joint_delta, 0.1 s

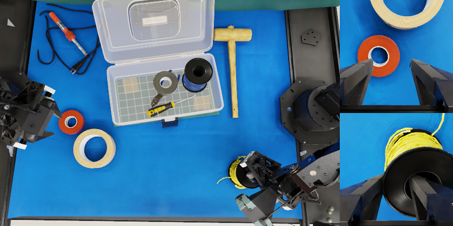R joints 45 -7 40 1 51 -1, -206 -258 84, -8 7 -99, 71 71 -1, 25. L joints -21 -45 62 0 49 0, -71 280 124, -14 -38 -91, -93 36 0, 40. Camera -168 10 793, 20 -4 -98, 2 -100 5

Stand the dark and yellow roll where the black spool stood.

R499512501497490505475 L500500500500500500501
